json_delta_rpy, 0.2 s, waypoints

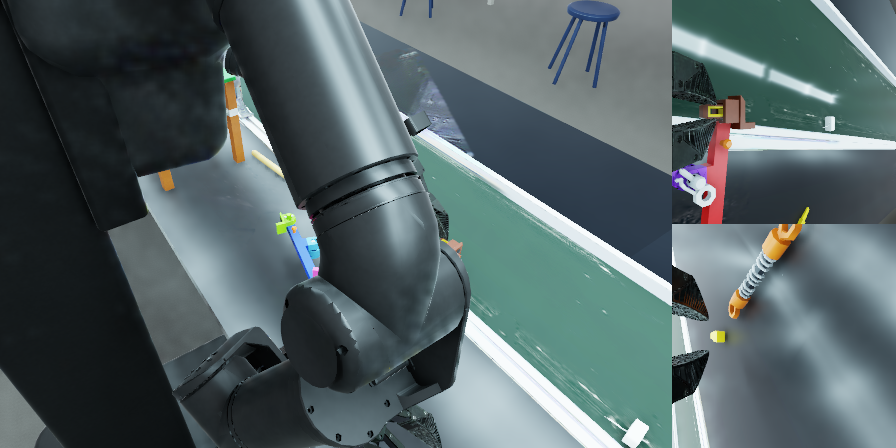R 106 -435 41, 54 -56 -63, 72 70 -1, 29. L 359 -155 97, 10 -81 -58, -99 -13 1, 14. Camera -169 -601 717, 42 62 -66, 83 -56 0

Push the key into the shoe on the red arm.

{"right": {"position": {"x": 12.2, "y": -11.0, "z": -2.7}, "rotation": {"roll": 1.5, "pitch": 0.9, "yaw": -1.5}, "grip": 0.32}, "left": {"grip": 0.00}}
